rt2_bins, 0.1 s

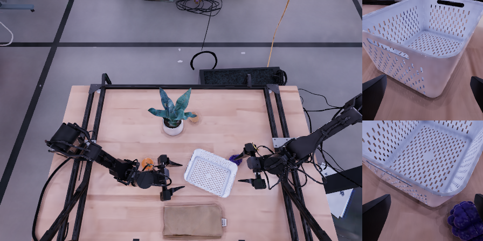R -78 -224 76, -7 73 -69, 99 11 2, 80. L -106 15 62, 12 -91 -39, -99 -13 -1, 78. Camera -257 4 932, 42 1 -91, 1 -100 -1

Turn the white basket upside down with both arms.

0 128 131 123 125 129 134 14 129 124 124 129 128 128 23
